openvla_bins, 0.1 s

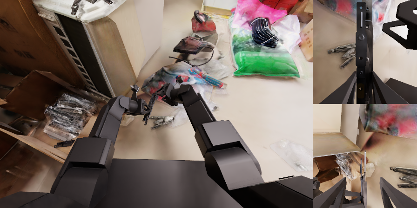R 20 -43 715, -70 1 72, 61 54 58, 55. L -45 31 699, 66 20 72, 75 -13 -65, 25. Base. Camera 794, 2 -50 -86

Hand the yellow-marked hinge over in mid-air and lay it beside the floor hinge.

126 127 132 128 129 128 144 128 128 128 128 128 128 0 128 128 128
